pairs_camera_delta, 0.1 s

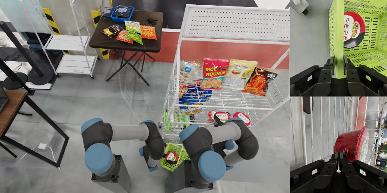R 681 275 1569, -2 -44 90, 1 -90 -44, 2. L 174 597 1607, 32 66 68, 84 14 -53, 17. Camera 1849, 2 -56 -83

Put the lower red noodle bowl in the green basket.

R: position x=-1 y=+0 z=+0 rotation rx=+0.0 ry=+0.0 rz=-0.1 grip=-1 | L: rotation rx=+0.0 ry=+0.0 rz=+0.0 grip=-17
